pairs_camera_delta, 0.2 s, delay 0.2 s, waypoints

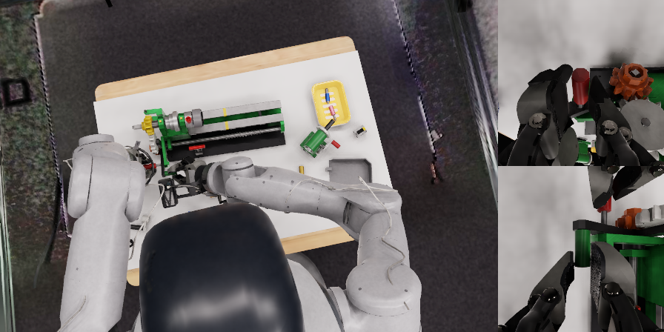R -200 18 1291, -73 -6 68, -16 -96 -25, 14. L -280 2 1304, 22 8 97, -18 -98 12, 13. Camera 1361, 0 -15 -99

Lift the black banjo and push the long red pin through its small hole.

R: position x=+0 y=+0 z=+0 rotation rx=+0.0 ry=-0.1 rz=+0.0 grip=-2 | L: position x=+11 y=-1 z=+0 rotation rx=+0.0 ry=+0.4 rz=-0.1 grip=-13
